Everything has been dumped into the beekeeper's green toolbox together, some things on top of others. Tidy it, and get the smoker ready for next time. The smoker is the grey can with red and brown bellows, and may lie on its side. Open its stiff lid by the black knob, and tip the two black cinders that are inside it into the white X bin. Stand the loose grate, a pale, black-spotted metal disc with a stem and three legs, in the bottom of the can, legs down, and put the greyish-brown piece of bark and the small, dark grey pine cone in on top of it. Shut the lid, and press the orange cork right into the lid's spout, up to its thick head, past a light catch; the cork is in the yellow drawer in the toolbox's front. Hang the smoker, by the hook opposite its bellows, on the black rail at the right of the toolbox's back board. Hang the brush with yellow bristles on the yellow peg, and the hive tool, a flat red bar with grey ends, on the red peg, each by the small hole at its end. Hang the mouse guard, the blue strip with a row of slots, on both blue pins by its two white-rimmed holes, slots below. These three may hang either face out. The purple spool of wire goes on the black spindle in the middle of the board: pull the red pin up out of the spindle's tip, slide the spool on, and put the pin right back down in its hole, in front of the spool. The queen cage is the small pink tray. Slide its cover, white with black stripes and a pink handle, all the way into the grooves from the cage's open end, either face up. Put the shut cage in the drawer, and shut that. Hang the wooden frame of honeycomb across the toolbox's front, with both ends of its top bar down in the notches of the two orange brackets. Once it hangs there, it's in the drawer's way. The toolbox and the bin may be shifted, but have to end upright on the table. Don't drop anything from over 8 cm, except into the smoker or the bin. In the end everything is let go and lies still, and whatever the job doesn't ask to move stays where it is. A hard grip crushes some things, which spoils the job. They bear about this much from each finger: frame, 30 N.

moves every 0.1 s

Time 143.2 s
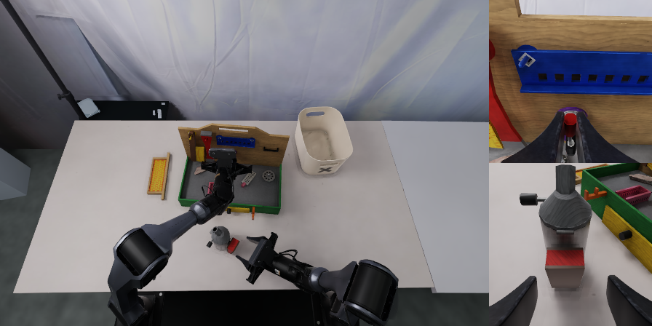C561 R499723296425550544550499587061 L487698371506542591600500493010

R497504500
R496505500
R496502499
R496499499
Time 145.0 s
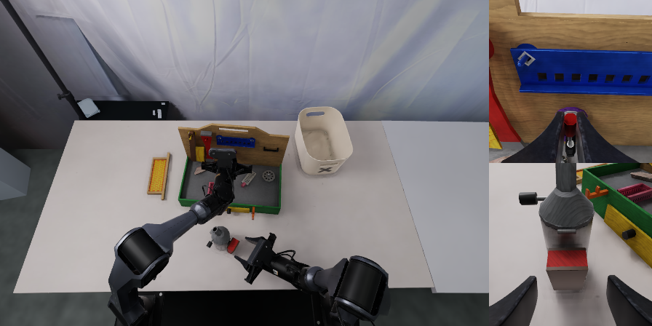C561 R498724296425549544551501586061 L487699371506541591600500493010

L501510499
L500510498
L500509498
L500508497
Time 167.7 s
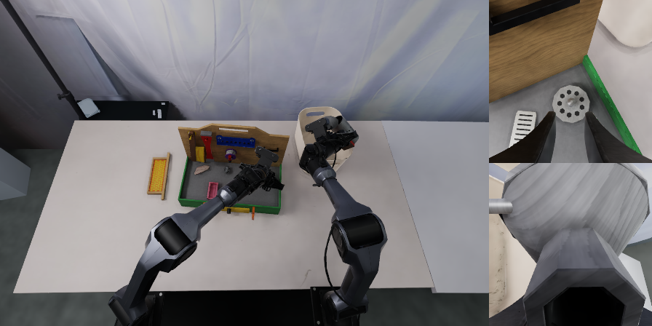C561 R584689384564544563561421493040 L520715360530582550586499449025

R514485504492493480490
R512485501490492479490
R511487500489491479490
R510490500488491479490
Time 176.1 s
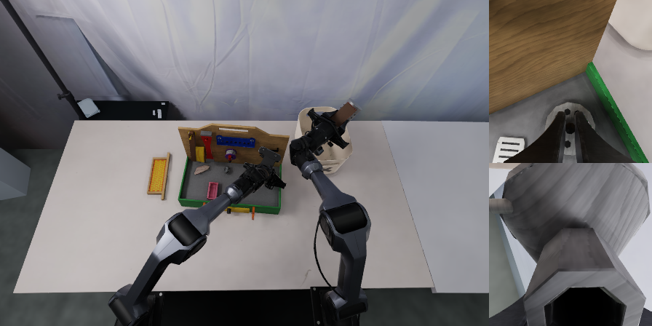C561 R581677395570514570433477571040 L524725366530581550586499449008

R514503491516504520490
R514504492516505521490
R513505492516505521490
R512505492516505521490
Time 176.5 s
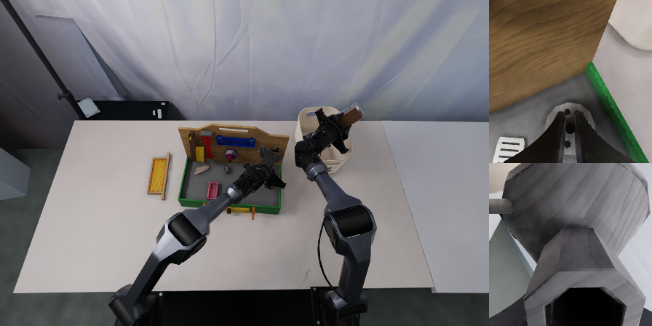C561 R584679392570518569445452568040 L524725366530581550586499449008

R511506492516505521490
R510507492517506521490
R509507493517506521490
R509508493516506521490
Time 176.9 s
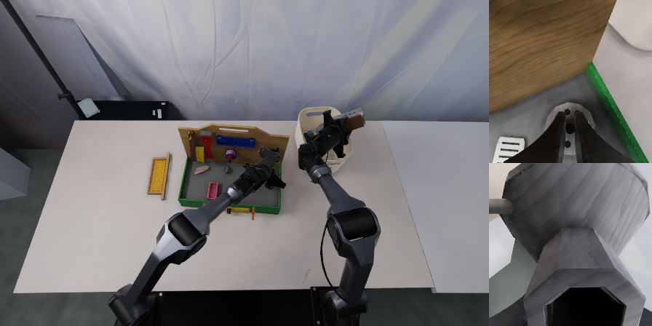C561 R586681390569522569461431561040 L524725366530581550586499449008

R509508493516506521490
R509509493516507521490
R508509493516507521490
R507510494516507521490
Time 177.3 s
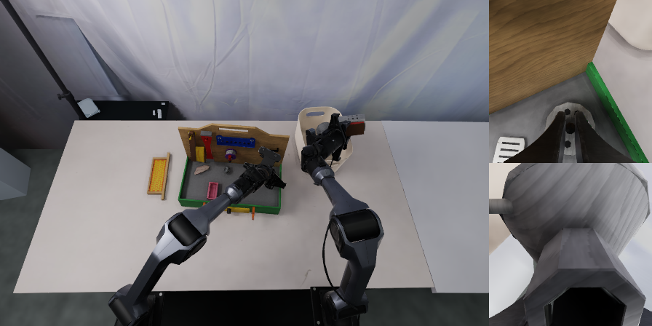C561 R587683389569525568479417552040 L524725366530581550586499449008

R506510494516508522490
R505510494516508522490
R505507494516509521490
R504505495516509521490
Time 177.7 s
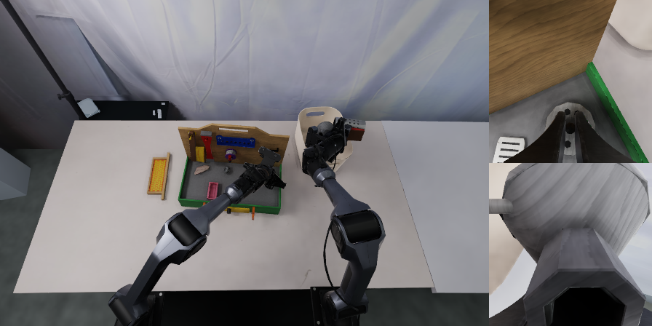C561 R588687387568530567505407536040 L524725366530581550586499449008

R502500493516508521490
R499497491515508521490
R491494482512505519490
R482492474509502517490
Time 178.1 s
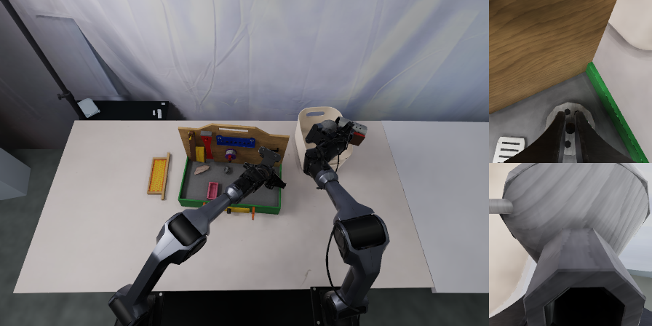C561 R587685383566534567526406522040 L524725366530581550586499449008

R482494477505500512490
R479496475503497510490
R478498471501496510490
R476499466501495511490
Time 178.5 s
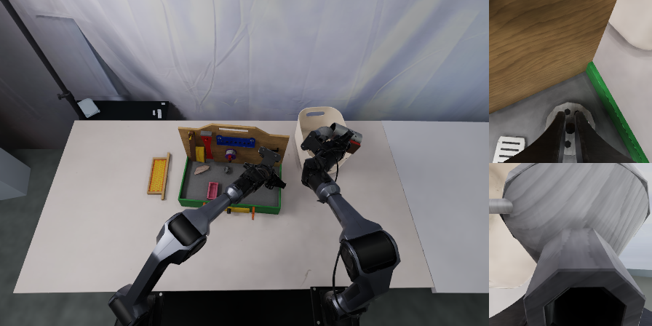C561 R580683373560539570535409521040 L524725366530581550586499449008

R482500475501497509490
R482503475500496509490
R480507471499495510490
R478509465498495512490
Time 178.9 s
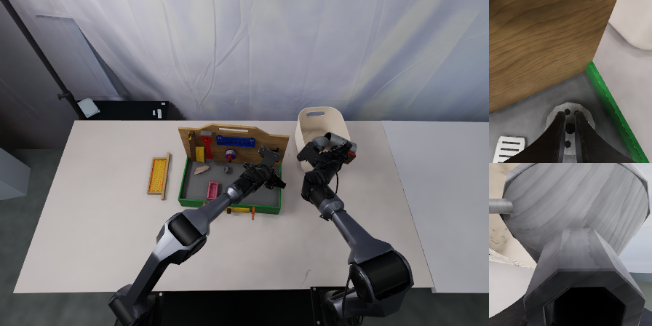C561 R575683363553544572541412523040 L524725366530581550586499449008

R482508474499496510490
R482511475498496510490
R480514472497494511490
R479518467496494512490
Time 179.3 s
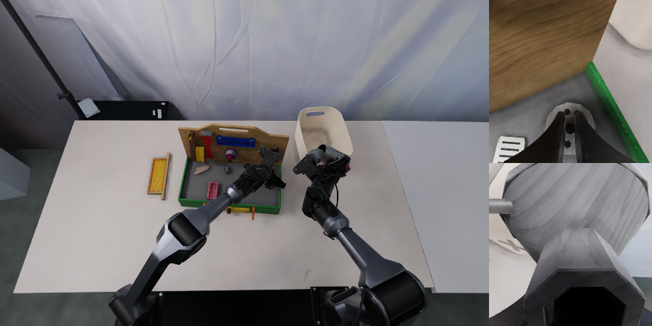C561 R569685353545551574548417528040 L524725366530581550586499449008

R482515476497495510490
R481517476497494510490
R479519474496493512490
R477522469495493514490
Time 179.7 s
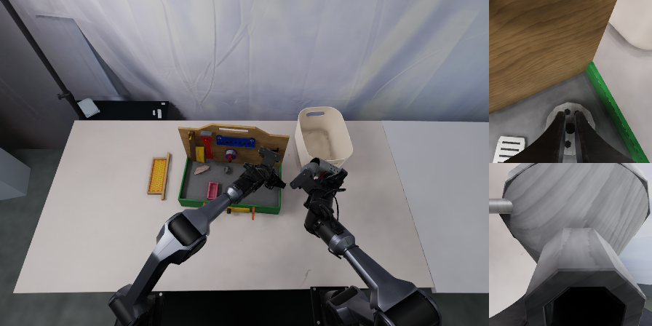C561 R564690343535557574554423534040 L524725366530581550586499449008

R481518477496494511490
R480520478495494511490
R477522476495492512490
R473525472494491514490
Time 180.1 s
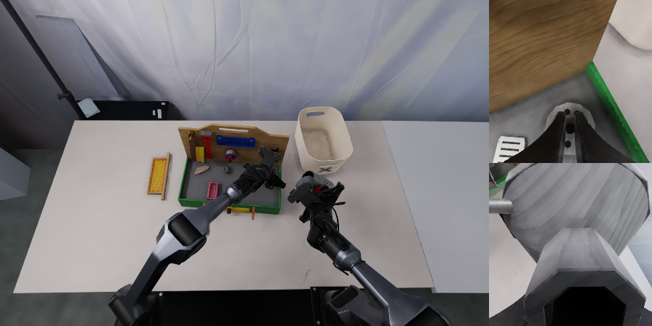C561 R560696334523564573559431542040 L524725366530581550586499449008

R479519480495493511490
R477519480495493511490
R474521478495492513490
R471524474494491514490
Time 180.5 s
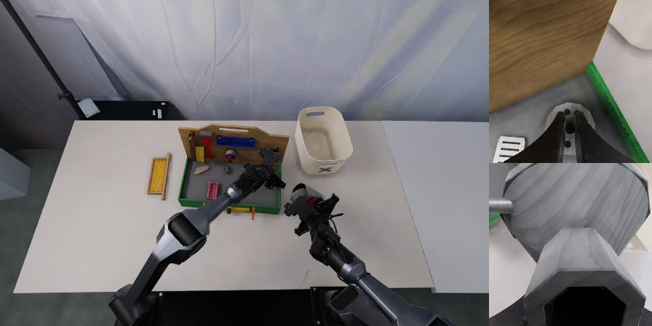C561 R554702326511570571562440550040 L524725366530581550586499449008

R468524473493491516490
R466523473492490516490
R467521475493491516490
R465519475493490517490 L500496499
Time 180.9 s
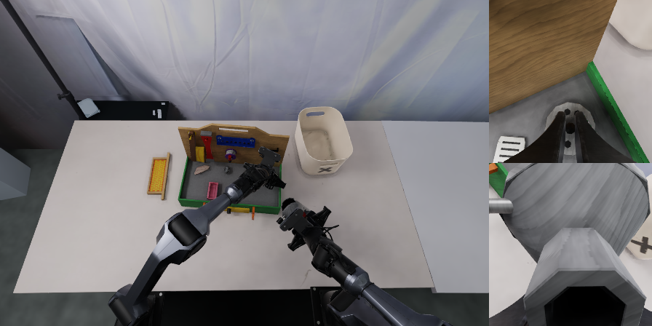C561 R546710317494576565565454560040 L524725366530581550586499449008

R462518475494490518490 L500493497
R464514479495491516490 L500492497
R462511480495492518490 L499483495
R459510479494492520490 L500473492
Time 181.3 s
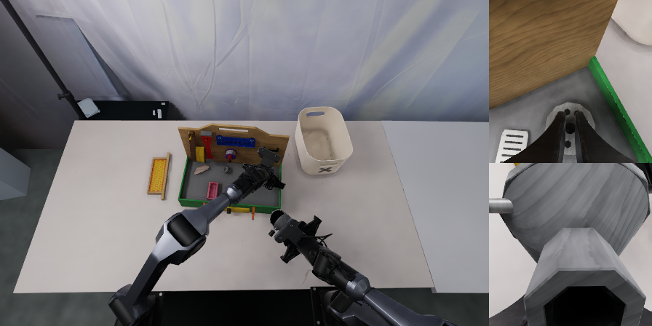C561 R537715309477578558564467570040 L522725364528583549586500450008

R463507482495493518490 L502470493
R460504483495492518490 L500465489501502498493
R456503484495492519490 L496462484501504499493
R460503487496493518490 L496466485501504499493
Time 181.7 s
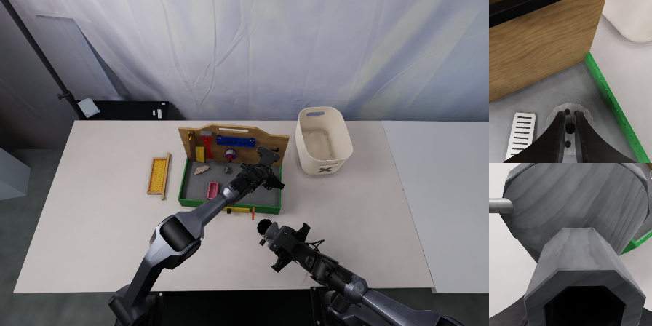C561 R526718303459576551562482577040 L520717360528584547586501449008

R459501490497494518490 L490470481501506499493
R457499493498494519490 L483473476501508500493
R456497494498494519490 L480475475501509500493
R453495498500495519490 L479475477503509498493
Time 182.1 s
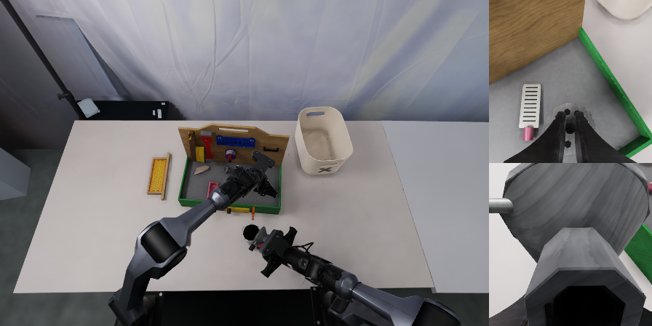C561 R514719299444570544557495582040 L514711350528586542581502441008

R451495502502496519490 L476476479504509497493
R450495505504496519490 L474477479504509497493
R453496509506497518490 L473480478504508497493
R454496511507498516490 L474482477505508496493
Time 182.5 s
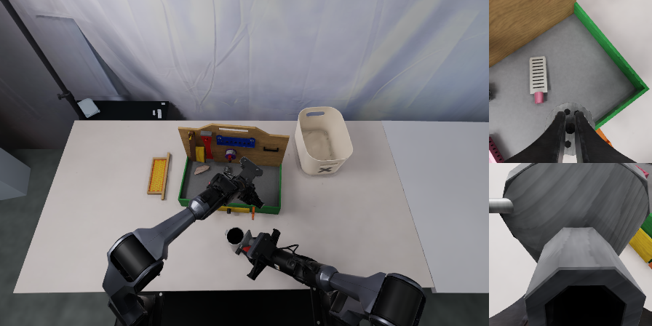C561 R500722297432561540551502586040 L503707340532586539575502434008

R456497512508498515490 L474484477505508496493
R466500512507500512490 L476487475505508496493
R476502511506501510490 L478489473505508495493
R483504510506502508490 L479490472505508495493
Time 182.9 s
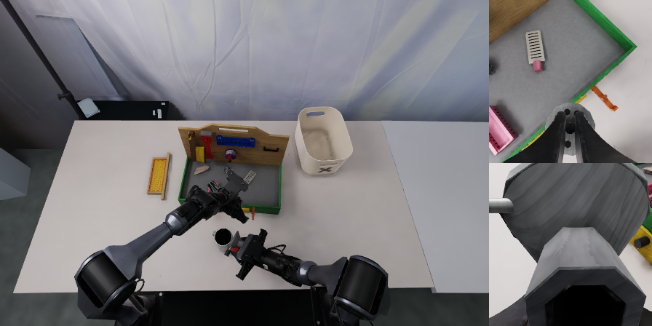C561 R491725298426554540548502588040 L494706329537585537568502427008

R488505510505502507490 L481493471504508496493
R491504510504502506490 L483494471504508496493
R493504510503503506490 L485496470504508496493
R494500509503503506490 L492494482504505496493
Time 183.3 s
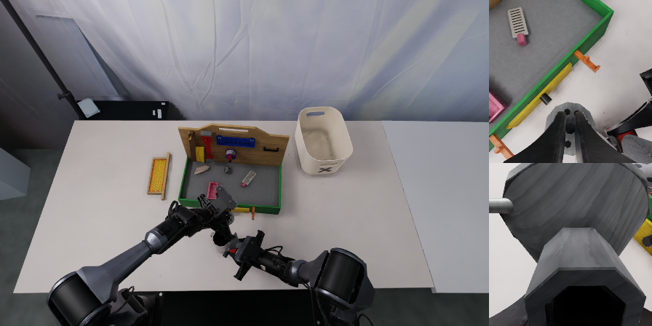C561 R490729298425552540548502588040 L487707318541585533561501421008

R496499508503503505490 L494496484504505496493
R497499508502503504490 L495497484503505496493
R498500508502503503490 L494499482503505497493
R499500508502503503490 L496498484503504497493
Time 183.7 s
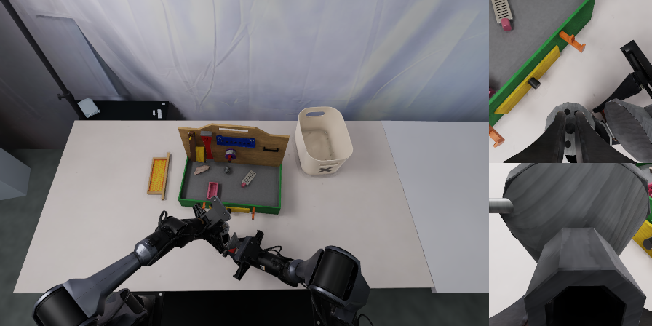C561 R489729299424550541548502588040 L483710309544585530556500417008

R499500507502503502490 L499496491503503497493
R499500507502503502490 L501496494503503497493
R500500507501503502490 L502497496503502497493
R500500507501503502490 L502498497503502497493
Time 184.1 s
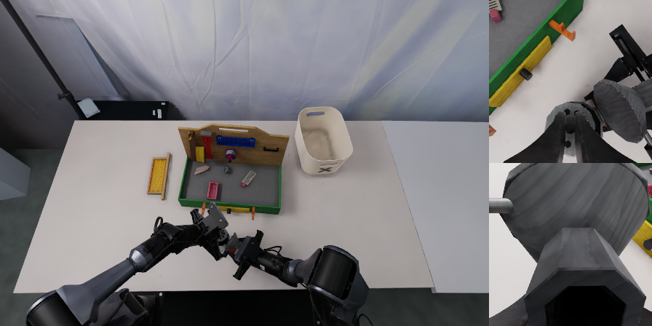C561 R489730299423550541548502588040 L482711305545585528553500415008

R500500507501503502490 L502498498503501497493
R500500506 L503498499504501497493
R500500504 L503497501504501497493
R500500503 L504497503504501497493
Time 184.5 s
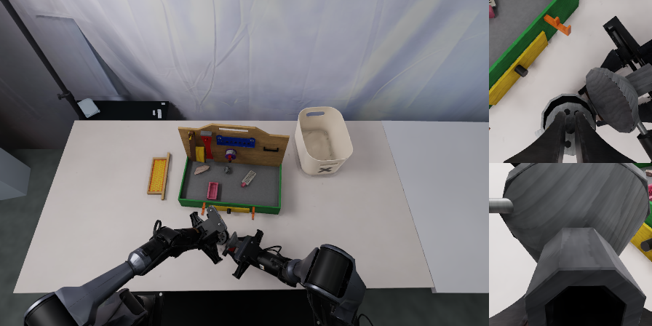C561 R488730300423548542549502587040 L481713304546584528552500415008

L504499503503500497493
L503498503502500498493
L503497503
L503497503
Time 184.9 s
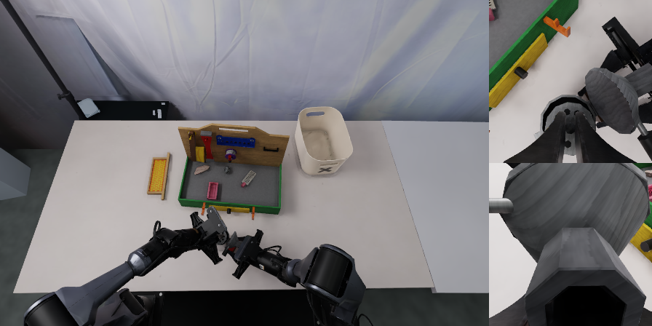C561 R488730300423548543549501587040 L482713304547583529551501414008

L503497503
L503497503
L503497503
L503497503
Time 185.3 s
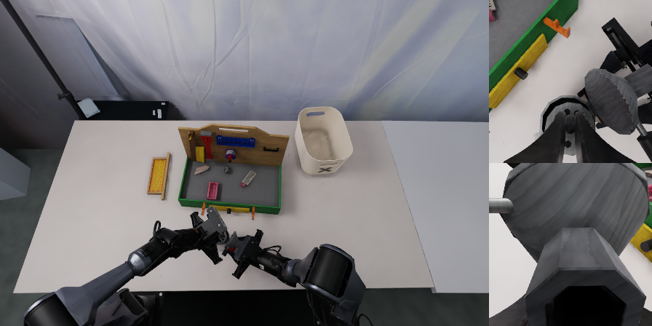C561 R488730300423548543549501587040 L482713304547583529551501414008

L502497502
L502498502
L502498502
L502498502
L501498501
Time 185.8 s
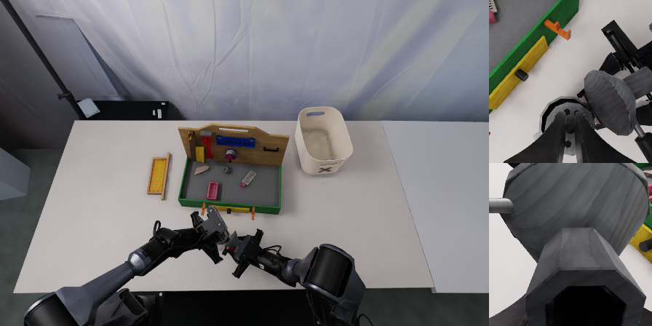C561 R488730300424548543550501587040 L482712304548583530552501414008

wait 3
L500501502
L499503503
L499504504
L499505504
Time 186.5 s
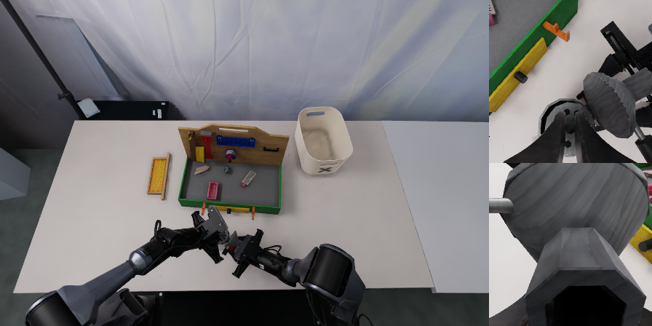C561 R488730300424548543550501587040 L483713304548582530551501414008

L498504503
L498503502
L498503501
L497503501
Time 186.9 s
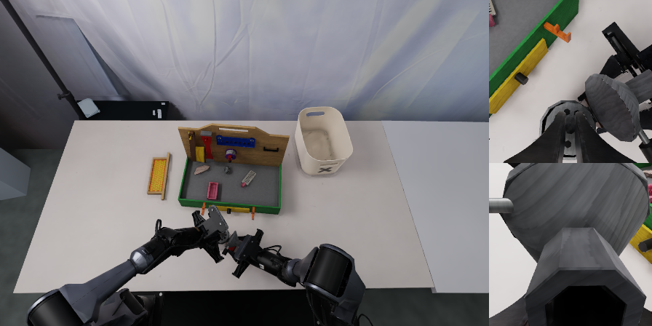C561 R488730300424548543550501587040 L483713305548582530551501414008

L497502501
L497502501
L498502500
L498502499
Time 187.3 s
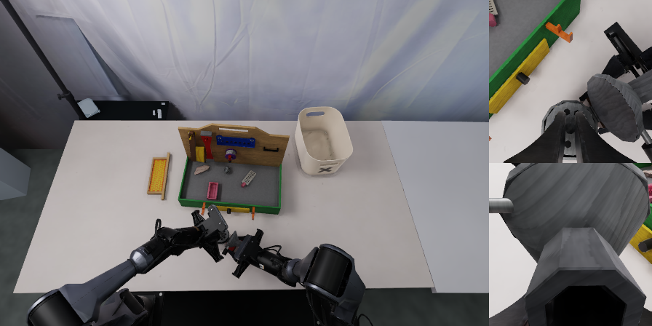C561 R488730300424548543550501587040 L483713305548582530551501414008

L498502499
L499502499
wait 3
L500501500
hold
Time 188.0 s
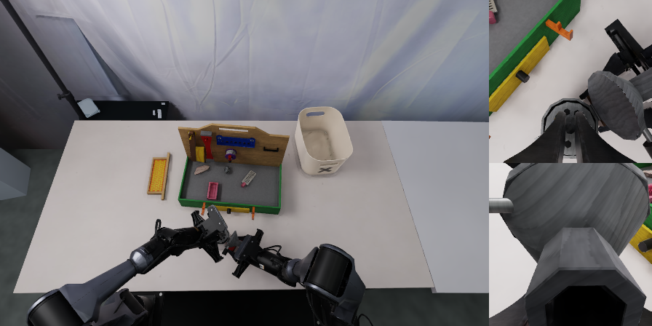C561 R488730300424548543550501587040 L482714305548583530552501414008

L500503500
L500505500
L500506500
L500506500
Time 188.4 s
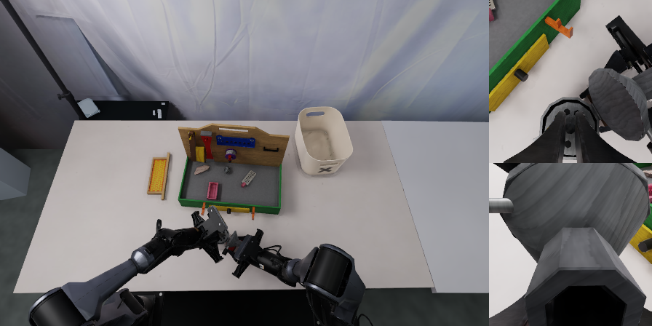C561 R488730300424548543550501587040 L482715305548583530552501414008

L500505500
L500503500
hold
hold
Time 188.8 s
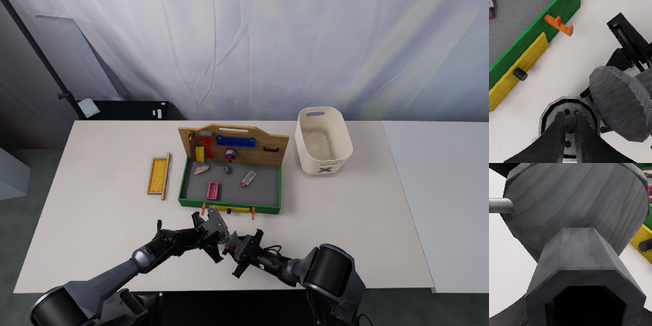C561 R488730300424548543550501587040 L482716305548582530552501414008

hold
hold
L500503500
L500506500
L500508500
